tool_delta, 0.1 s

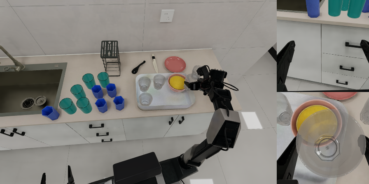R 341 693 506, -24 60 76, 96 1 29, 84. L -367 782 28, -29 2 96, 96 -1 29, 106. Camera 869, 2 85 52, 100 -2 0

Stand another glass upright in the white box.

R508458500510502491459
